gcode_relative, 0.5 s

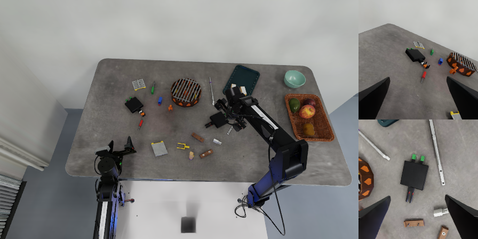R 367 -196 136, 35 2 -94, -70 -66 -27, 88. L 239 304 122, 97 -1 -24, 9 -93 37, 88. Camera -126 47 979, 49 -1 -87, 1 -100 2

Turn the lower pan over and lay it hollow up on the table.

T1 G91 G1 X25.4 Y23.9 Z-44.3 A-5.3 B7.7 C-7.9 S87.6
